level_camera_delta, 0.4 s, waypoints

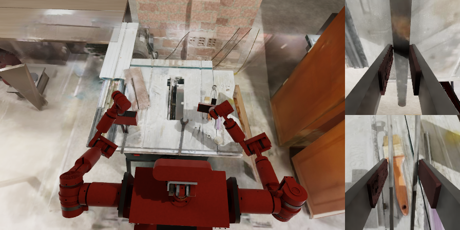R 250 1062 643, 16 76 62, 98 -3 -22, 36. L -267 1116 497, -2 98 -17, 100 1 -10, 18. Camera 1156, 1 88 48, 100 -1 0

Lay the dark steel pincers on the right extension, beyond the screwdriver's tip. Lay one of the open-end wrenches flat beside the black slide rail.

R517492599513518500483 L488523501500490499487
